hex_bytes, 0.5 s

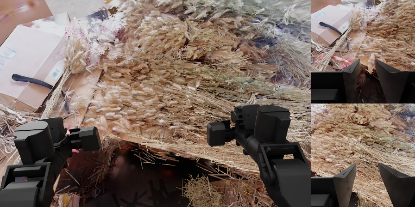R 223 556 221, -7 68 73, 99 -1 11, 43. L -242 546 186, -9 66 74, 99 -4 15, 29. Camera 817, 0 90 45, 100 0 0

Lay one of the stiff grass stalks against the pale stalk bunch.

7378078438D57706CF6AC7F08B491A83F77266DC4F
